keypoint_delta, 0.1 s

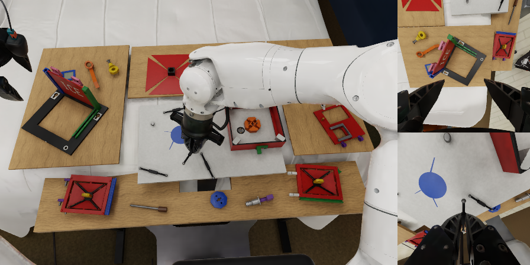R -18 637 262, -14 97 -21, 85 1 -53, 7. L -428 486 373, 0 100 0, 6 0 -100, 83. Camera 735, 0 90 44, 100 0 0

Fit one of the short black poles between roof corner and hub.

R530495517508500500495500507 L500500500
